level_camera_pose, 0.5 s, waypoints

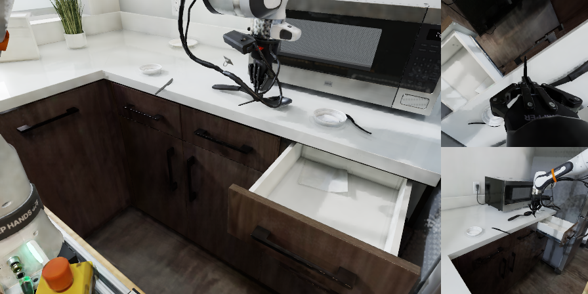R 117 343 804, -4 100 -2, -34 1 94, 9. Camera 398, 1 55 84, 100 -1 0
R529586451496600498466501594009

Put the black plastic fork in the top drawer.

R561588402499600500546500589000
